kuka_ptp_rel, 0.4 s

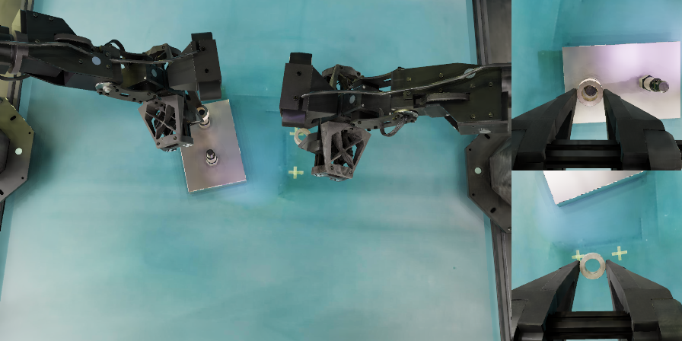R joints -4 -4 33 0 36 1, 25 -83 131, 3 42 -91, 100 -9 -1, 24. L joints 11 -1 39 -1 23 1, 73 90 85, 8 -45 -89, -98 -19 1, 24. Camera -181 4 786, 22 -2 -97, 3 -100 3

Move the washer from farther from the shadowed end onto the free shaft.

R: GRIP(12.9)
L: PTP_REL {A1 0.00, A2 1.33, A3 0.29, A4 -0.03, A5 -1.68, A6 0.02}
L: GRIP(13.0)
